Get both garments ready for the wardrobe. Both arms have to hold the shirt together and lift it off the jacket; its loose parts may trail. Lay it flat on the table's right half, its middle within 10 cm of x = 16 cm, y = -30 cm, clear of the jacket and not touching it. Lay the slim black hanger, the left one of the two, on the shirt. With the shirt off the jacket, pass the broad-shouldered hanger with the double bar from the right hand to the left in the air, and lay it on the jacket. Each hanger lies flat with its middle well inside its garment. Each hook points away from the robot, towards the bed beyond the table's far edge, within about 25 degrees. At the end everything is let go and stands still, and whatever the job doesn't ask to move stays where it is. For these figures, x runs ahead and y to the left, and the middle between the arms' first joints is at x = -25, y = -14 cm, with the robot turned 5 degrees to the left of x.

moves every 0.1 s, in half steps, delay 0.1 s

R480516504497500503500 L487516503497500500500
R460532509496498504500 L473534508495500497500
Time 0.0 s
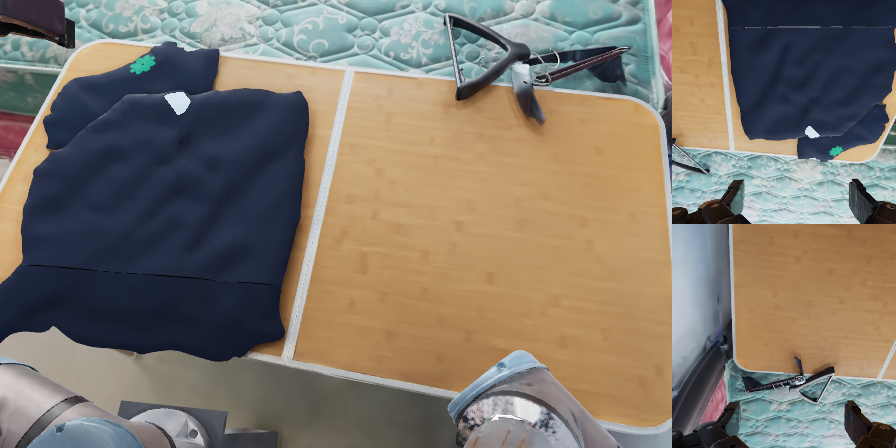C567 R593584317504587548400499509088 L426581333508587550401503511088

R420564518491498508494 L447566515489502494494
R386592525487496512494 L425594521485502492494
R359612531484496515490 L406616524482504489490
R343626534482496516490 L395628526479504489490
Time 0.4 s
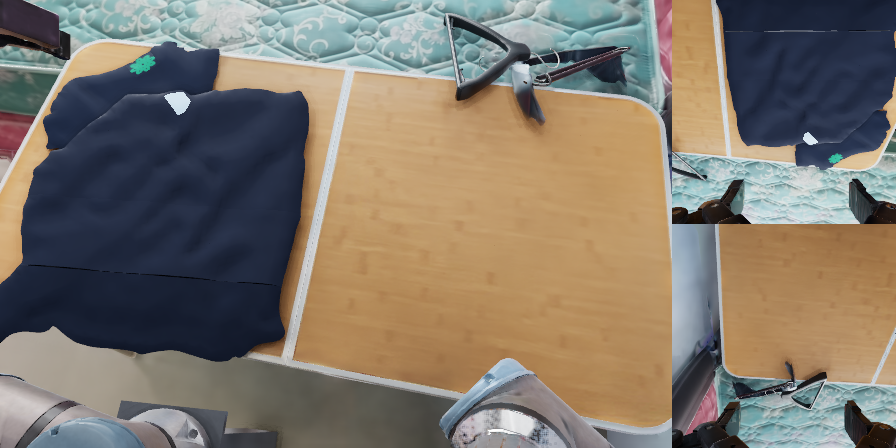C567 R585590319501589546400496508085 L421588334510588546401505511085

R335632534482496516492 L389634528478504487492
R332634533482496516492 L386638528478502487493
R329636533482496516492 L385638527478502487492
R329636533479496516493 L385640527478502487493
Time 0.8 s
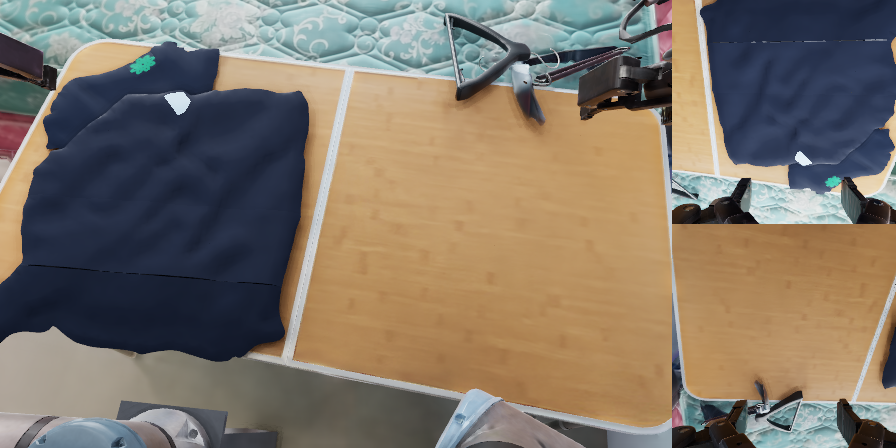C567 R566605324494592539401490507076 L408603338514592538401511512076

R328636535479496516491 L385640527478504487492
R326636533479494516492 L385640527478504487492
R326636533481494517492 L385640527478504487492
R326638533481494517492 L385640530478504487492
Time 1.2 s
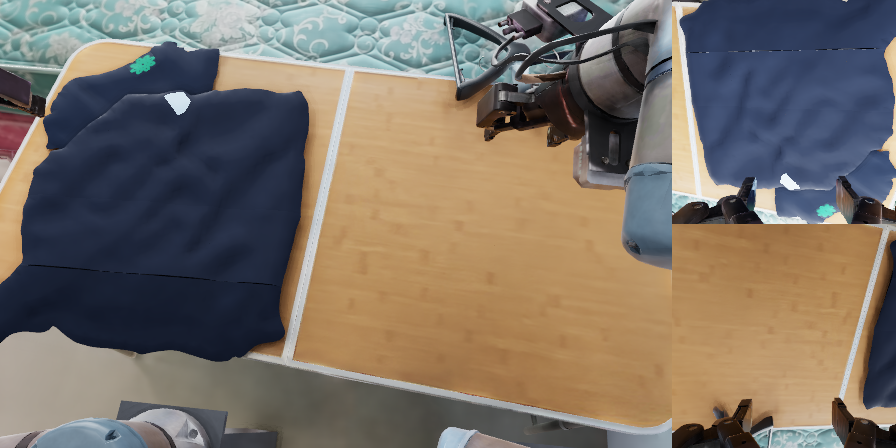C567 R546622328487594531402484506069 L394620341520594528402517512069

R328638532481496517492 L385638530478502487491
R326638533481496517492 L385638530478502487492
R326636533481496517491 L385638530478502487491
R326636533481496517493 L385638530478502487493
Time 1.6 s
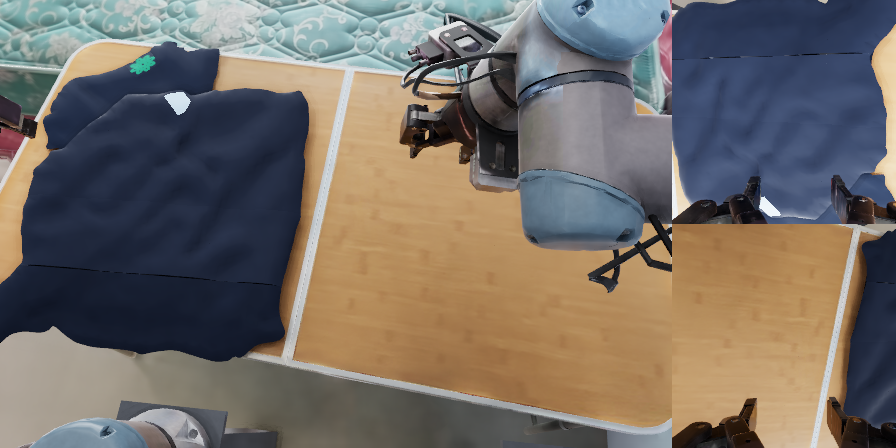C567 R528636332480595524403478506063 L383635344524595520403522511062

R326636533481496517491 L385640530478504487492
R328634535481494517493 L386640528478504487493
R328636535481494517492 L385640527477504486492
R328636535481494517492 L385640527477504486492
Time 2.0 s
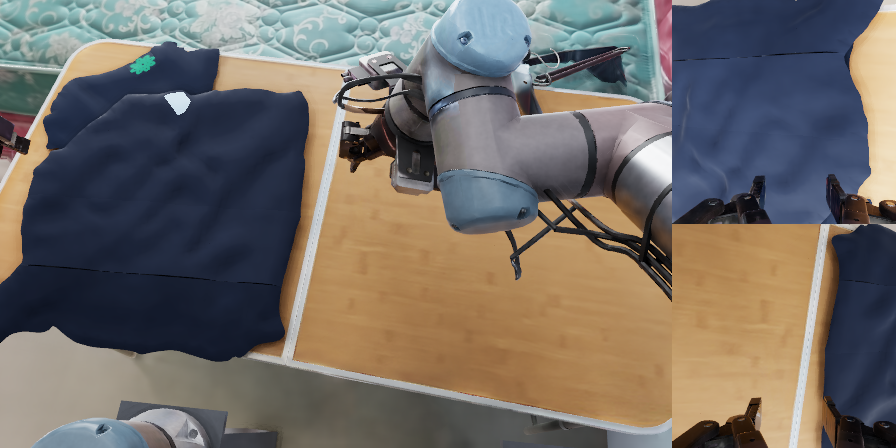C567 R505654337472595515405471506053 L367653348530595510405529510053

R342624530484496515493 L395628526480502486493
R357614528485496513494 L405618522482502489494
R384592522488498511500 L422594518485502492500
R407574518490498509500 L438576515489502494500
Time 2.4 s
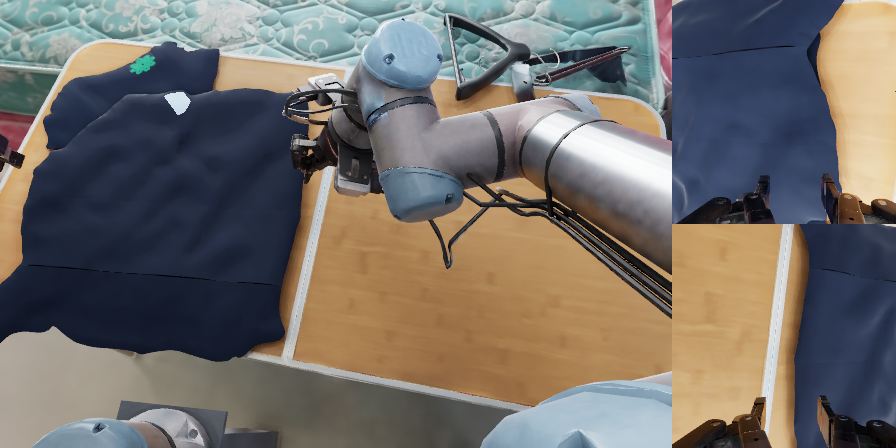C567 R486669341466594507406465506046 L354669351535594501407535508046

R438548512493498507500 L458550510492502497500
R461530507496498504500 L474532504
R479516503 L486518502
R489508502 L493510501
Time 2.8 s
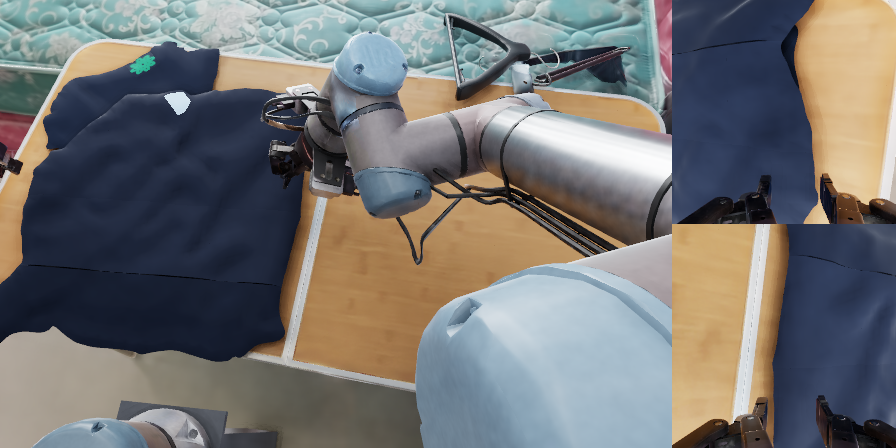C567 R477676343463593504407463507045 L349676353537593498407537507045

R493504501 L496504501
R496502501
hold
hold
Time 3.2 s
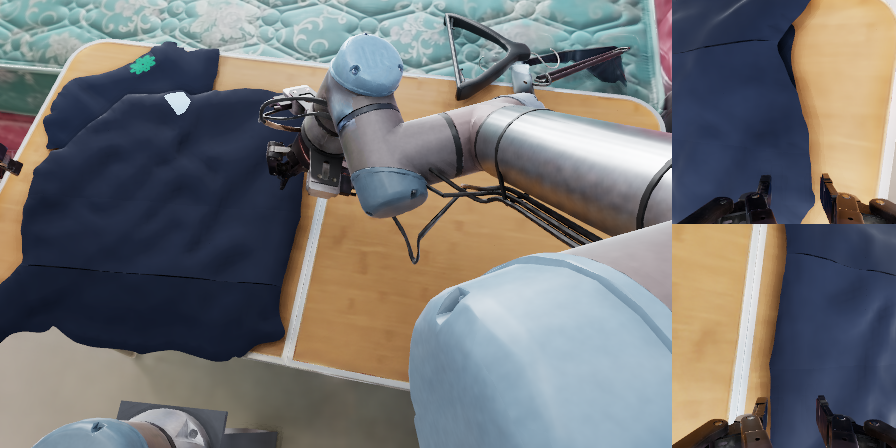C567 R476677343463593503408462507045 L348677353537593497407537507045

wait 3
R500512500 L501512499
R500524500 L501522499
R499550499 L504544499
R497572497 L506562498
R497580497 L507570499
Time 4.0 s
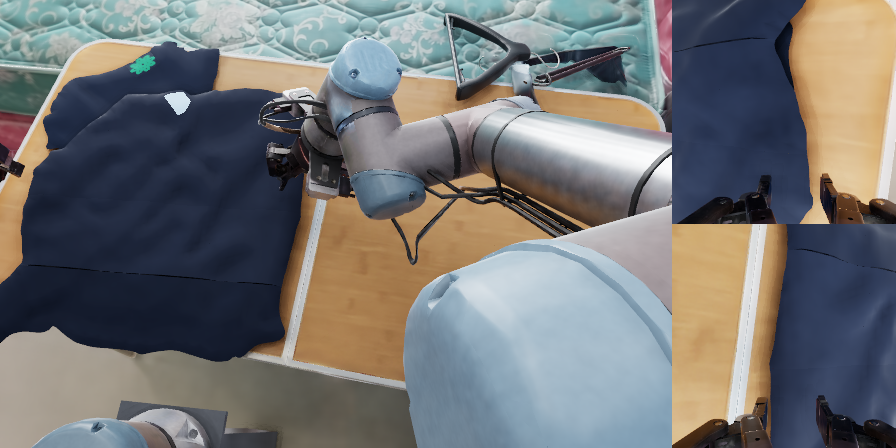C567 R476678343462593503408462507045 L348678353537593497407537507045

R497582497 L507574499
R499570499 L506564500
R499560499 L504556499
R500542497 L503538500
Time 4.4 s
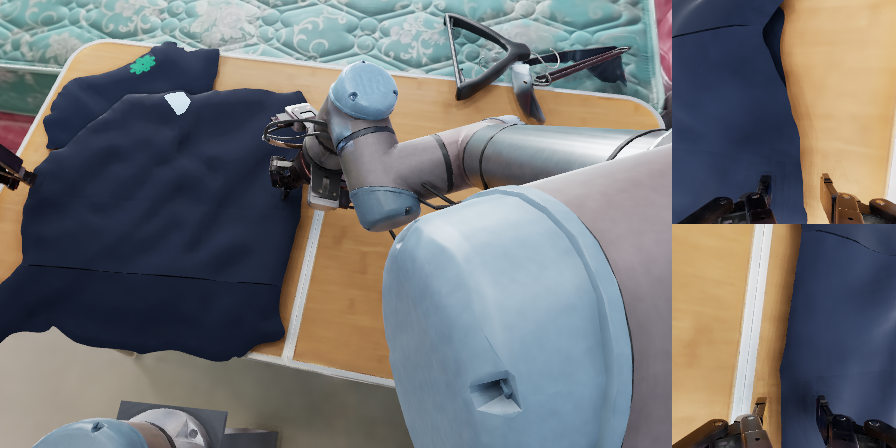C567 R475689343462593503408462507045 L348687353537593497407537507045

R500526497 L503524500
R500516497499500499460 L503514500500500500460
R502508496499500499460 L503508500500500500460
R502506496499500499460 L503504500500500500460
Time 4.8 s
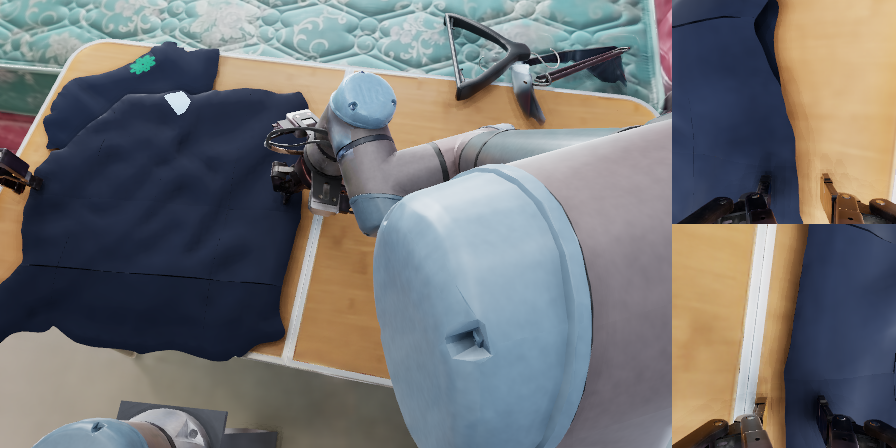C567 R475692343462593503408462507045 L348691353537593497407537507045

R503504497 L503502500
R503504497499500499469 L501502499500500500470
R501504499500500500485 L503502497499500499485
R501502499500500500491 L503502497499500499491
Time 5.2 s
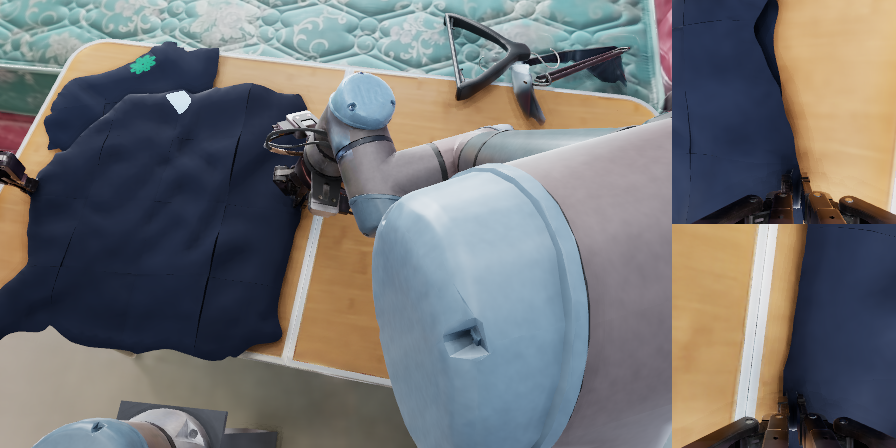C567 R475693343463593503407463507009 L348691353537593497407537508009

R501502499500500500491 L501502499499500499491
R500500500500500500491 L501500499499500499491
R500500500
hold
hold
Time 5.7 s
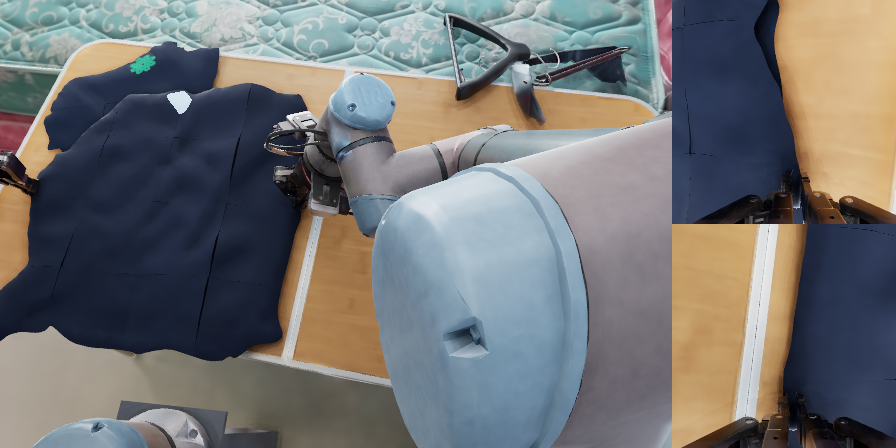C567 R475693343463593503407463507009 L349691353537593497407537507009

R501474499498500494491 L500478500501500504491
R503450500498500489491 L499458499502500511491
R500418500497500473491 L501428499503500527491
R494392502498500459491 L504404499504498544491
R481370503497500439491 L516380500505498563491
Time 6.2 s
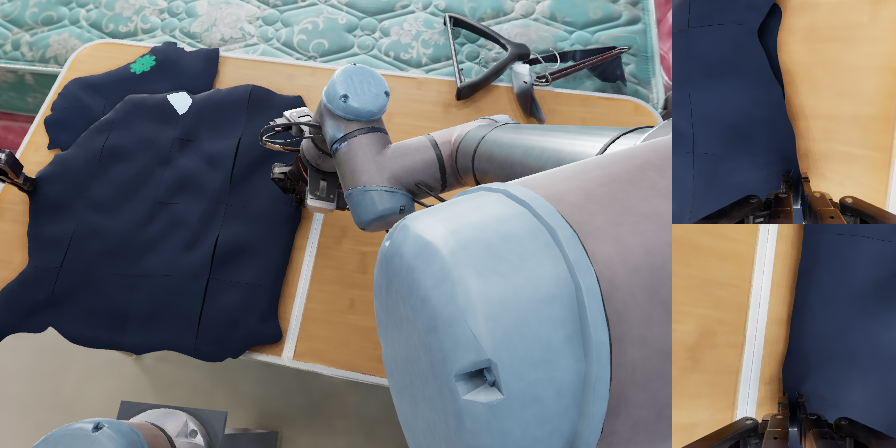C567 R476689343468595502406468507009 L349688353533594497406533508009

R470356505496500423491 L528364499507498577491
R460344503496502413491 L546352497509500588491
R455336500496502408491 L560344498510502593491
R489342488498502422491 L587348493511504579491
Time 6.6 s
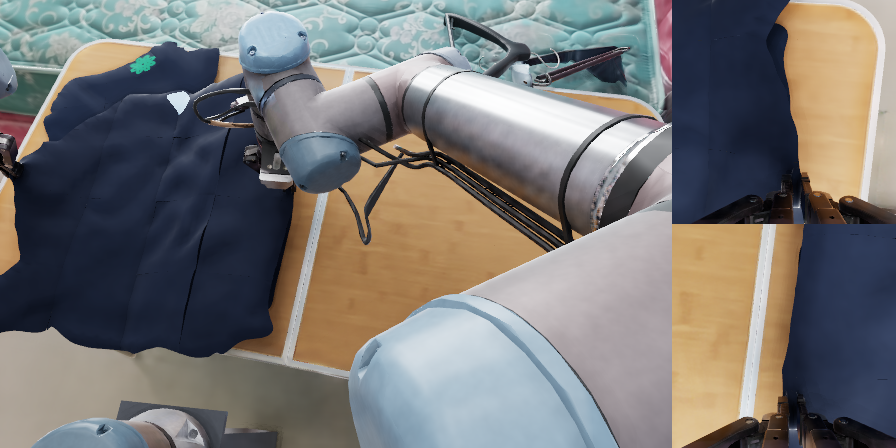C567 R473676343492600499401492508009 L351675352509600498401509508009

R527352476498504438491 L611356490510504563491
R582376465500506457491 L640378483507506542491
R626398455500506473491 L663400479504506526491
R663424449501506486491 L686430472503508516491
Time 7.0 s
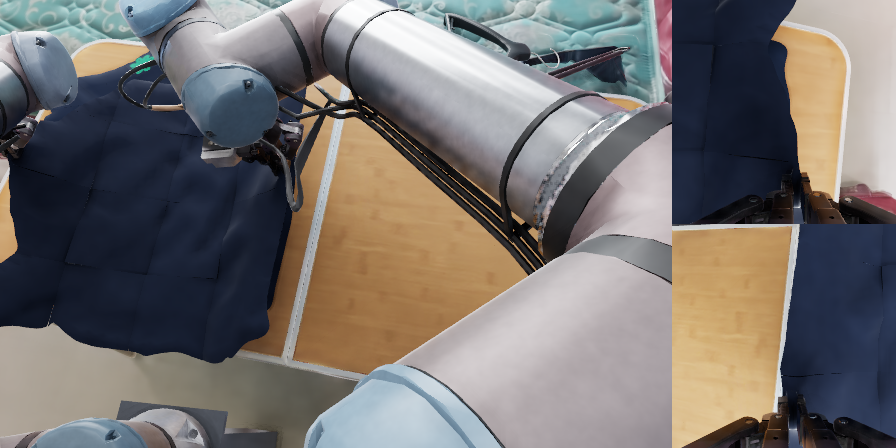C567 R475657341525597497404525509009 L365656351476597502404476510009

R692448445501506492491 L702452469502508509491
R709468444500506497491 L712468465501508504491
R718478441501506499491 L719478464501506501491
R722484440501506499491 L722484461501506501491
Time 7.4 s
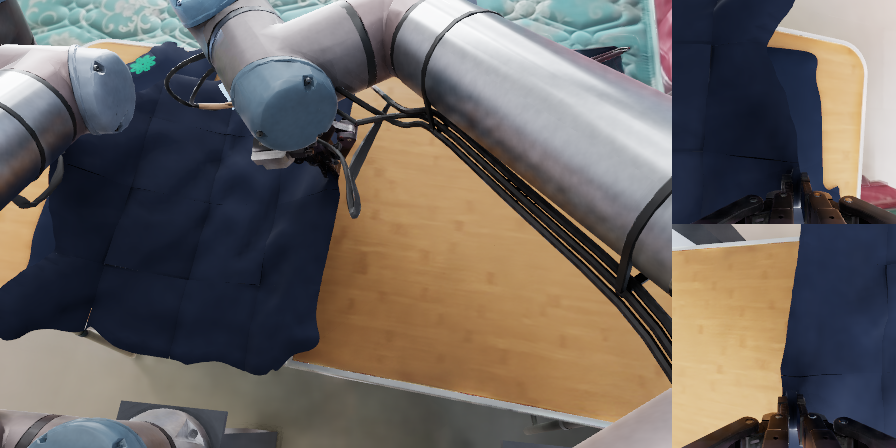C567 R493650335529596496405529511009 L385650349471596503405471512009

R723488442501506499491 L725488462
R723490442501506499491 L726490460500506500491
R725492443 L728492459
R726496445 L727494458
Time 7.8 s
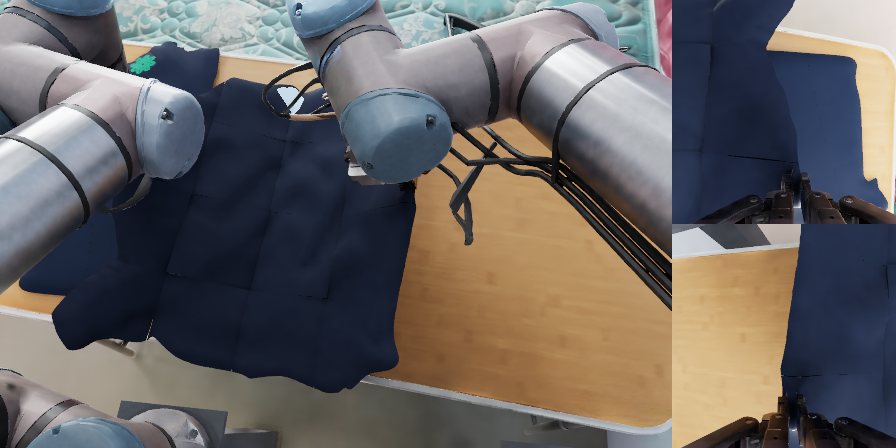C567 R523648327529596495406530514009 L416648344471596504406470515009

R727498446501504501491 L727496458
R727498446 L727496458501502499491
R727500449 L729496458
R727500449 L729498458500504500491
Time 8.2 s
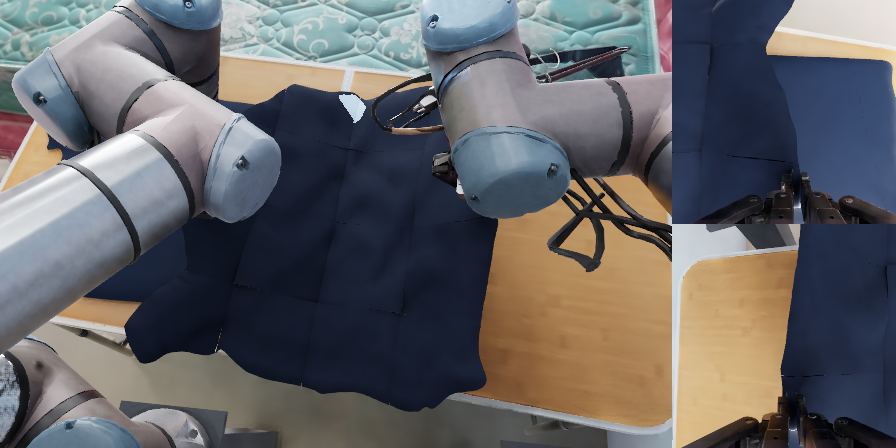C567 R547648322529596495406529515009 L440648340471596504406471516009

R727502449501504499491 L729500458
R716502451 L717502458
R705504455 L705504460
R688508459 L688510462
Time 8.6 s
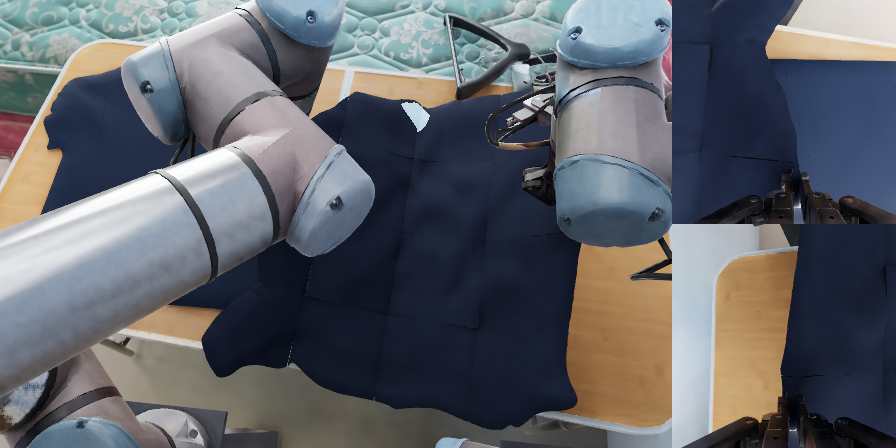C567 R577649315528596495406529517009 L470649335471596505406471517009

R677514464 L677514464
R654526469 L654526469
R635536474 L635536472
R608556480501500501491 L602556479500500497491
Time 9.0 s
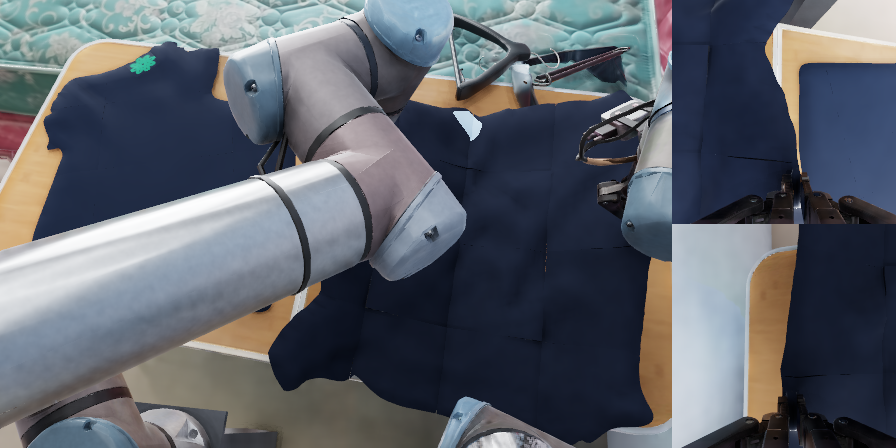C567 R597650311528596495406529517009 L489650331471596505406470518009

R585572484 L577570485
R569590487503500516491 L539588493498500483491
R560604490507500529491 L509602498495500470491
R557616489510500550491 L481616503492500448491
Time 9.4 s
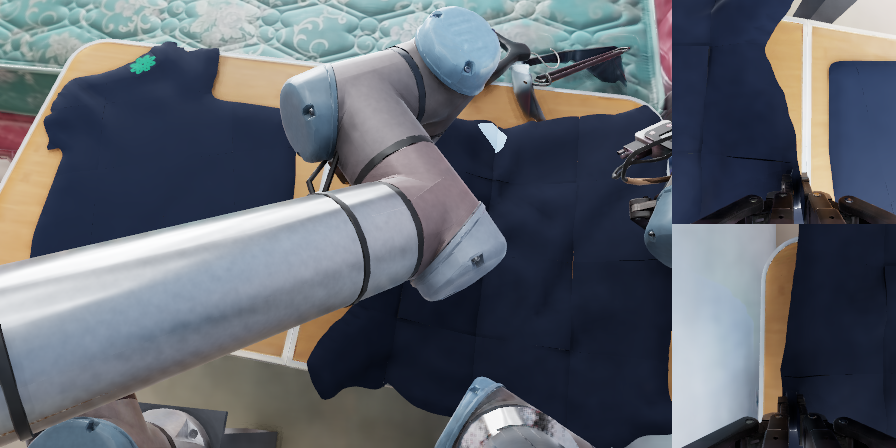C567 R609657309527596495406528517009 L501657329472596505406471518009

R556624488513500566491 L463624506489500433491
R552626489515500575491 L457626506486500424491
R546626489516500579491 L457624506485500420491
R537614491515500572491 L464612502488500426491
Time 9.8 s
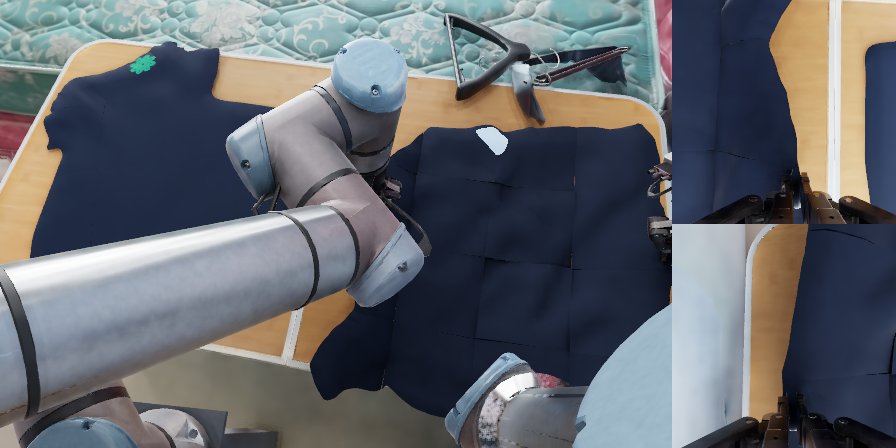C567 R616674308502600499402502518009 L498674330497600500402497518009

R529604493514500565491 L473602500489500433491
R520574496510500545491 L483572496492500451491
R514548498507502529491 L492546494493502468491
R511526498503502516491 L496524493495502483491
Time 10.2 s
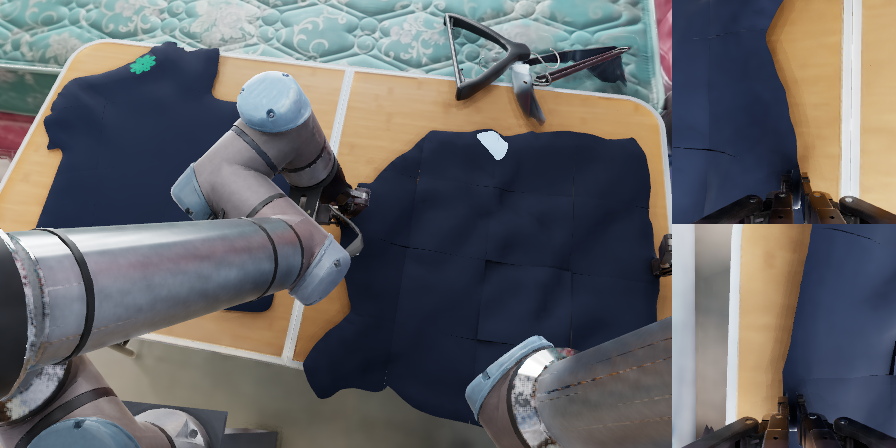C567 R620686307474597505405474517009 L495686331525597496405525517009

R509512498501502507491 L498510491496502490491
R507504499 L501504492
R507500499 L501502492
R507498499 L501502492
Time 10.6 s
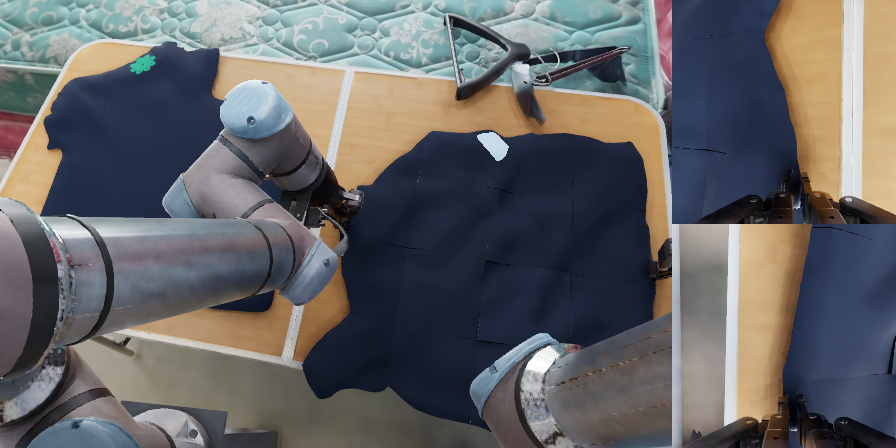C567 R620689307469595506407469517009 L494688331530595496406530518009

R507498499 L501502492
R507498499 L501502492
R507498499 L501500492
R507498499 L502500493
R507498499 L502500493
R507498499 L502500493
R507498499 L502500493
R507498499 L502500493
R507498499 L502500493
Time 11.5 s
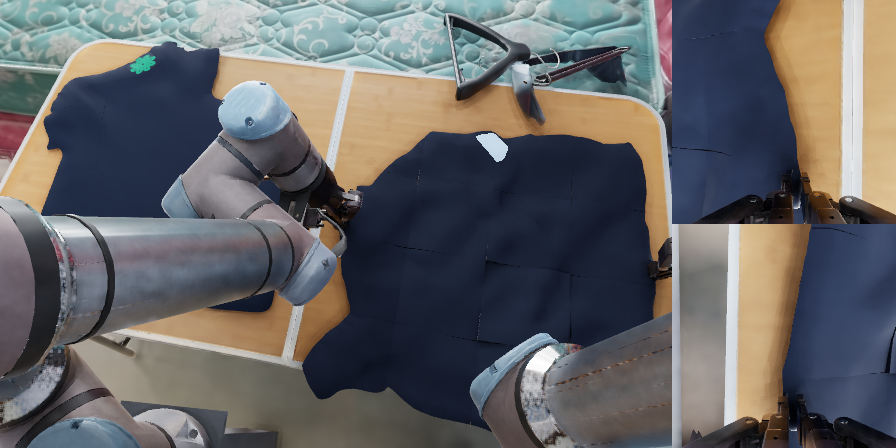C567 R620689307469595506407469517009 L494689331531595495407531518009

R507498499 L502500493
R507498499499500499520 L502500493497500500520
R507498499499500499520 L502500493497500500520
R507498499500500497520 L502500493497500500520
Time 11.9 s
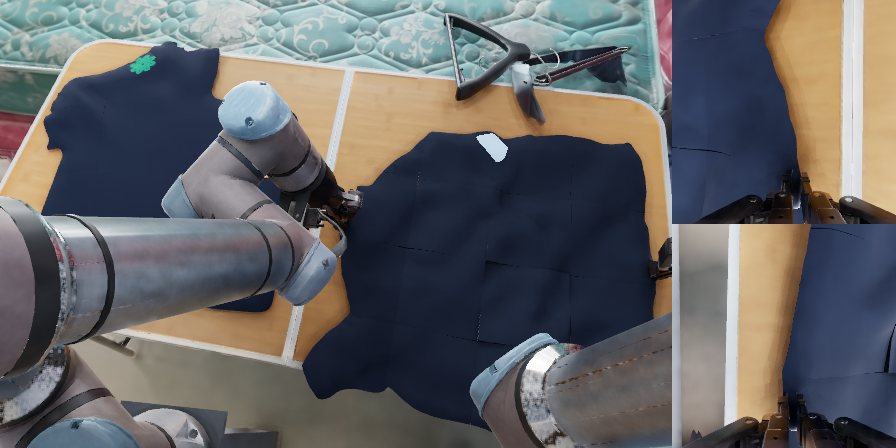C567 R620689307469595506407468517009 L494689331531595495407531518009

R506500498500500497520 L502500493497500500520
R504498502501500499511 L500500497499500501510
R503498500
hold
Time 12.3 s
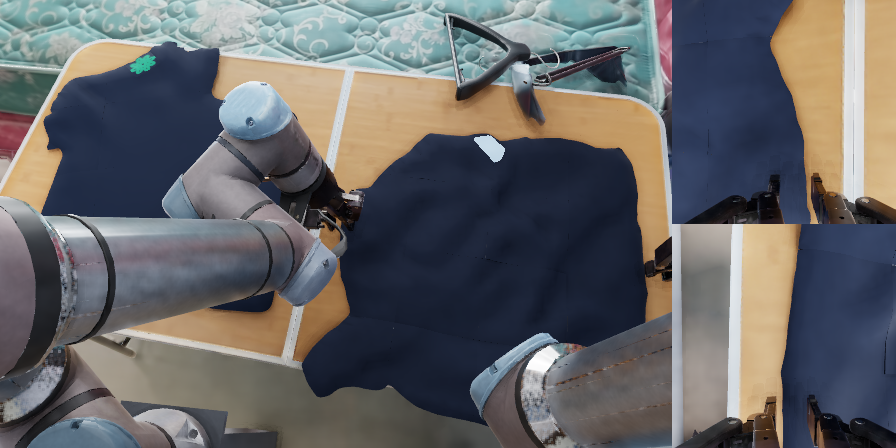C567 R621689307470595506406469517029 L494689330530595494406531517029

hold
L501496501
L501496501
L501498501
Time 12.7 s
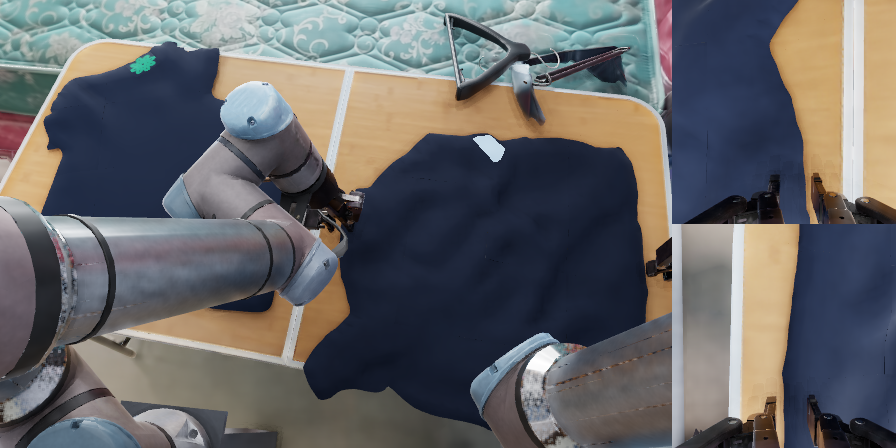C567 R621689307470595506406469517029 L494689330530595494406530517029

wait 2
R500480503 L499480501
R500458506 L499458501
R500420516 L493420504
R500386524 L488388505
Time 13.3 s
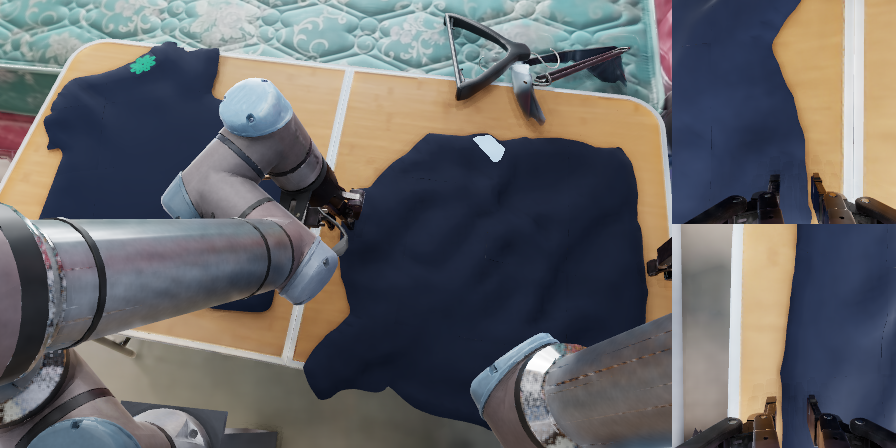C567 R621688307470595506406469517029 L494688330530595494406531517029

R488378559496508493500 L472366519504498496500
R473378590492516485500 L457354533508496491500
R455396630489526475500 L434352555514494485509
R440412662485534468500 L416354571517490480509
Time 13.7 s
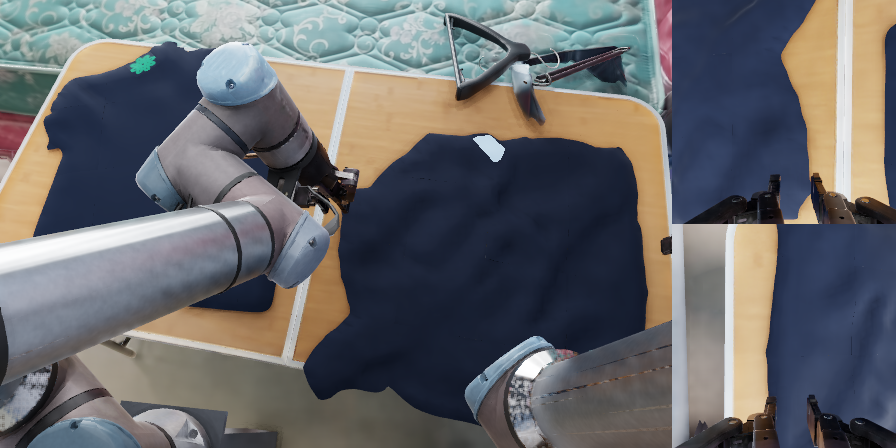C567 R620673313472596505406472520029 L492672332531595496407532517029

R429424683484538464505 L404358585520490477515
R423432696481542461505 L397360591521488476515
R418438703483544459507 L392360595521488476513
R416440707483544459507 L392360598523488475512
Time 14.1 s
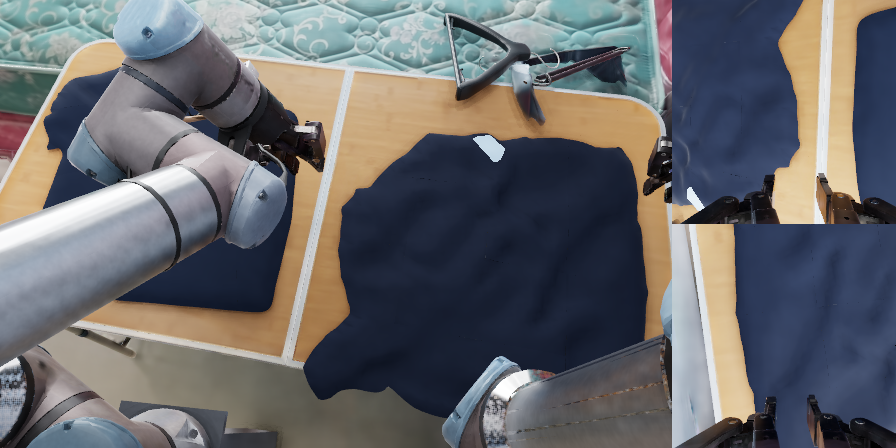C567 R613664330484599502407485533029 L483657341539592503409538516038

R415450709481544458505 L390360599524488476512
R415458709481544458500 L390360599524488476512
R415474706483540462500 L398372590521488479511
R416488704485538465500 L407384582520490480509
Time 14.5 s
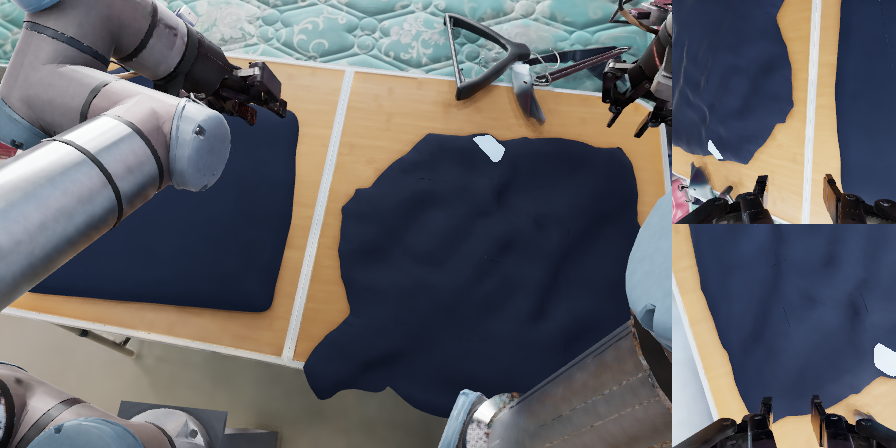C567 R603657358503600494415506552037 L469638354549586516413546515052

R417506699490526474500 L425406566515492484507
R418522695493518483500 L440426553512494487505
R420542691496510490500 L460452536508496491500
R423558688498504494500 L476472521503498495500
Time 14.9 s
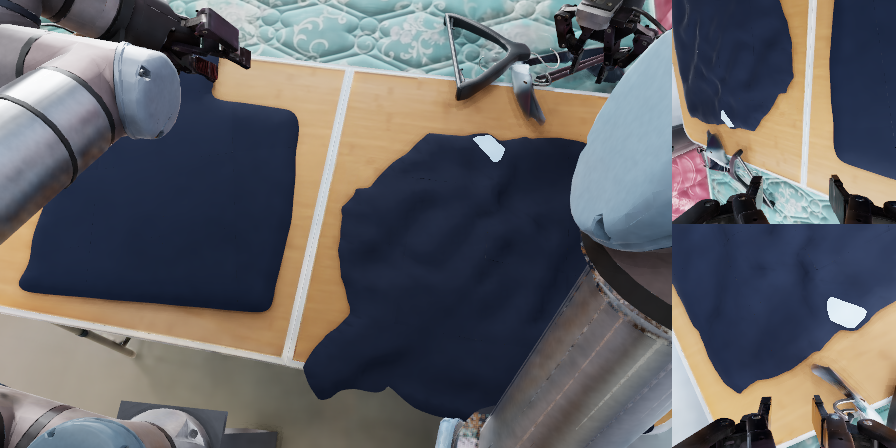C567 R593657382513598488424518562038 L459625363554581524416552516060

R425570687 L487486512
R426580685 L493496504
R433578669
R437574652
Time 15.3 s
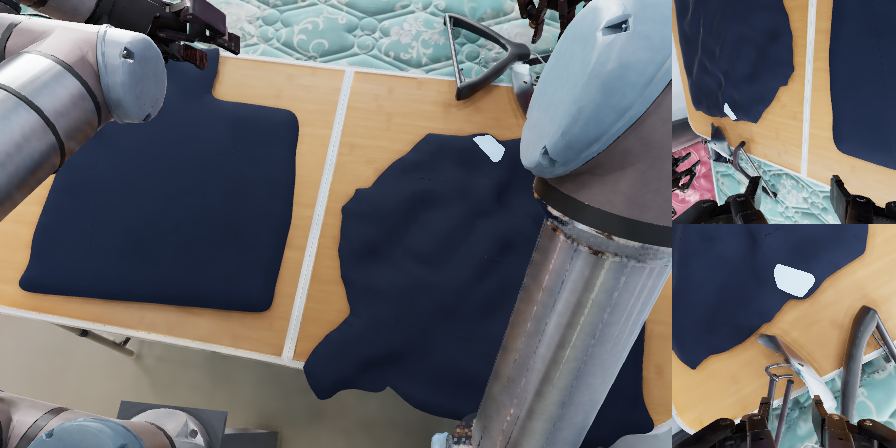C567 R585664405515598487425520563038 L457622365555580525417553516061

R449562620
R457550597
R471536563
R482524540
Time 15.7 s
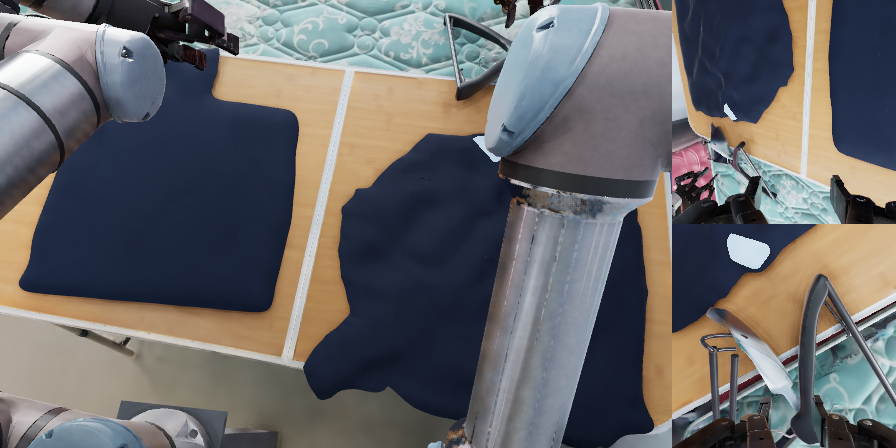C567 R578671421515598487425520563038 L456623365555580525417553516061

R489514521
R494508511
R496506504
R497504503
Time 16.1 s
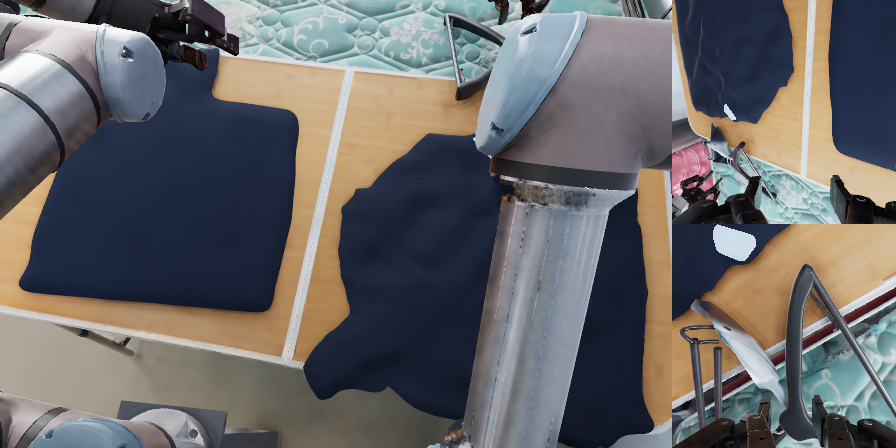C567 R577673424515598487425520563038 L456623365555580525417553516061

R497504503
hold
hold
hold
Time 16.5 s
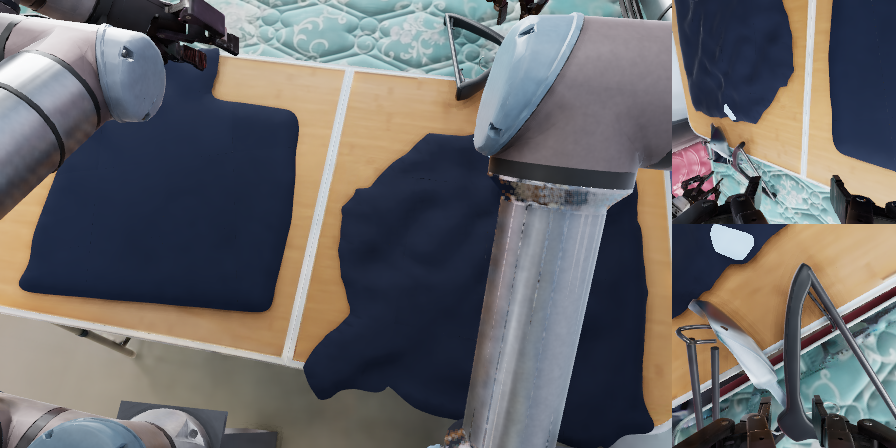C567 R576674425515598487425520563038 L456623365555580525417553516061

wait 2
R504514499
R507530499
R511562501501496501500
R517590501501494501500
R521608503501492501500
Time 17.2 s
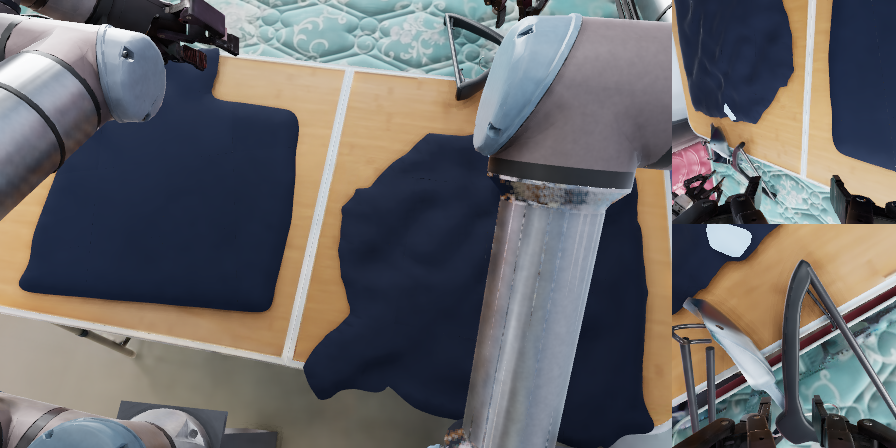C567 R577677425515598487424520562038 L456623365555580525417553516061

R523620501501492501500
R521620497
R520616493
R517598493
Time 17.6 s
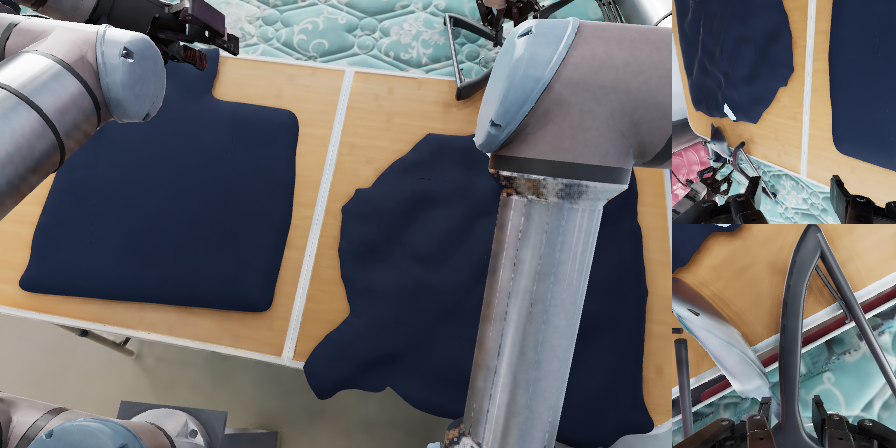C567 R579689425515598488423519560038 L456623365555580525417553516061

R515580492
R510554494
R509534495
R506518495500500500462
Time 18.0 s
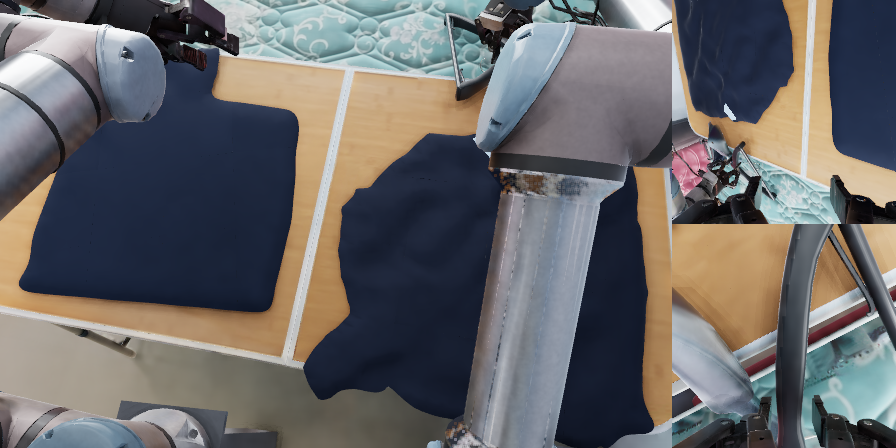C567 R580700424515598489422519560038 L456623365555580525417553516061

R504510496500500500462
R503504497500500500462
R503502497
R503500500500500500476
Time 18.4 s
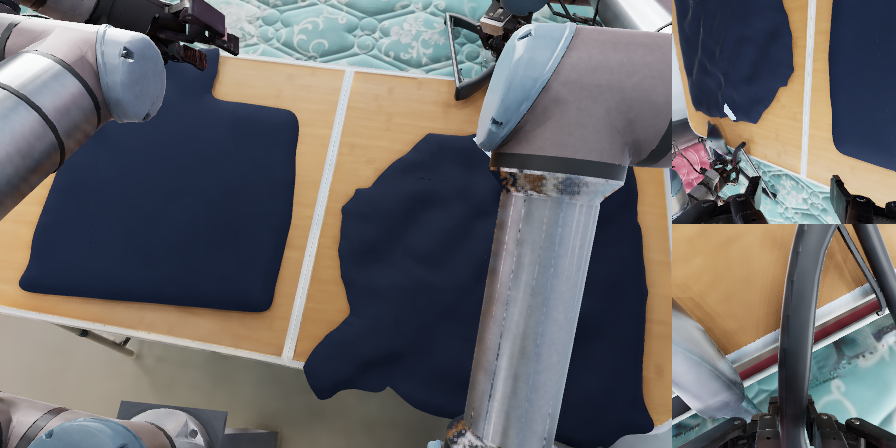C567 R581702424515598489422519560023 L456623365555580525417553516061

R501500499500500500477
R501500499497500500477
hold
hold
hold
